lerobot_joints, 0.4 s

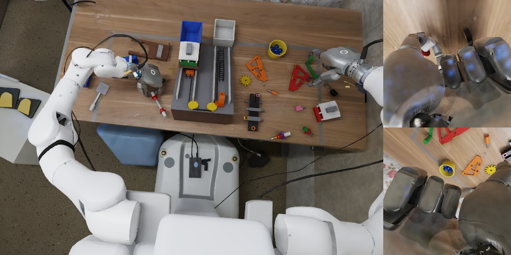R joints -68 -70 24 -109 -15 14 53, 505 -363 251, 2 0 -100, -100 -3 -2, 93, tips -76 -109 235, -75 -222 234, -29 -143 139, -8 -144 134, 11 -149 126. L joints 11 58 53 -73 42 -66 -22, 443 246 41, -14 20 -97, 58 -78 -25, 12, tips -59 156 217, -60 178 219, -33 153 124, -12 156 120, 8 161 112. Camera 107 43 1037, 20 2 -98, 8 -100 0
{"right_j1.pos": -67.6, "right_j2.pos": -69.6, "right_j3.pos": 23.5, "right_j4.pos": -109.0, "right_j5.pos": -15.1, "right_j6.pos": 14.0, "right_j7.pos": 53.3, "right_grip.pos": 98, "right_thumb_x.pos": -75.6, "right_thumb_y.pos": -109.1, "right_thumb_z.pos": 235.2, "right_index_x.pos": -75.0, "right_index_y.pos": -222.4, "right_index_z.pos": 234.1, "right_middle_x.pos": -29.1, "right_middle_y.pos": -142.9, "right_middle_z.pos": 139.1, "right_ring_x.pos": -8.3, "right_ring_y.pos": -143.5, "right_ring_z.pos": 134.2, "right_little_x.pos": 11.3, "right_little_y.pos": -148.9, "right_little_z.pos": 126.0, "left_j1.pos": 11.2, "left_j2.pos": 58.2, "left_j3.pos": 53.1, "left_j4.pos": -73.0, "left_j5.pos": 41.8, "left_j6.pos": -65.6, "left_j7.pos": -22.3, "left_grip.pos": 13, "left_thumb_x.pos": -59.0, "left_thumb_y.pos": 156.2, "left_thumb_z.pos": 217.3, "left_index_x.pos": -60.1, "left_index_y.pos": 177.9, "left_index_z.pos": 219.4, "left_middle_x.pos": -32.9, "left_middle_y.pos": 153.4, "left_middle_z.pos": 123.6, "left_ring_x.pos": -11.7, "left_ring_y.pos": 156.0, "left_ring_z.pos": 119.8, "left_little_x.pos": 8.2, "left_little_y.pos": 161.3, "left_little_z.pos": 112.3}

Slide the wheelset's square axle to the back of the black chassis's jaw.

{"right_j1.pos": -72.8, "right_j2.pos": -62.5, "right_j3.pos": 30.7, "right_j4.pos": -114.3, "right_j5.pos": -17.7, "right_j6.pos": 24.2, "right_j7.pos": 48.2, "right_grip.pos": 88, "right_thumb_x.pos": -73.8, "right_thumb_y.pos": -114.0, "right_thumb_z.pos": 236.5, "right_index_x.pos": -72.7, "right_index_y.pos": -216.8, "right_index_z.pos": 235.9, "right_middle_x.pos": -29.1, "right_middle_y.pos": -142.9, "right_middle_z.pos": 139.1, "right_ring_x.pos": -8.3, "right_ring_y.pos": -143.5, "right_ring_z.pos": 134.2, "right_little_x.pos": 11.3, "right_little_y.pos": -148.9, "right_little_z.pos": 126.0, "left_j1.pos": 11.2, "left_j2.pos": 58.2, "left_j3.pos": 53.1, "left_j4.pos": -73.0, "left_j5.pos": 41.7, "left_j6.pos": -65.6, "left_j7.pos": -22.3, "left_grip.pos": 0, "left_thumb_x.pos": -59.0, "left_thumb_y.pos": 156.2, "left_thumb_z.pos": 217.3, "left_index_x.pos": -60.1, "left_index_y.pos": 177.9, "left_index_z.pos": 219.4, "left_middle_x.pos": -32.9, "left_middle_y.pos": 153.4, "left_middle_z.pos": 123.6, "left_ring_x.pos": -11.7, "left_ring_y.pos": 156.0, "left_ring_z.pos": 119.8, "left_little_x.pos": 8.2, "left_little_y.pos": 161.3, "left_little_z.pos": 112.3}
